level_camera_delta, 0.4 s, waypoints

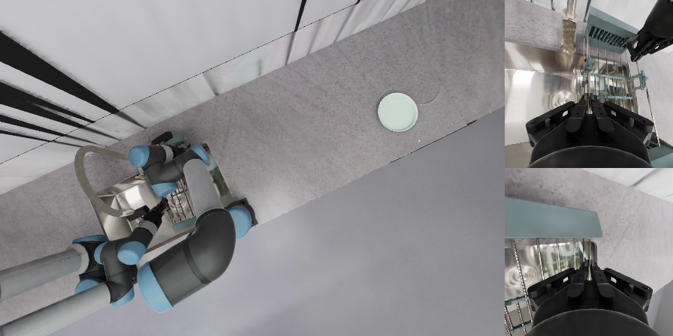R -282 1102 167, 39 90 18, 83 -43 35, 5. L -392 1093 -52, 8 81 58, 86 -35 37, 5. Camera 1422, -1 100 9, 100 1 0

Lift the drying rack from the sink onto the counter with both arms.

R502499547496506506495 L491499553509506481495
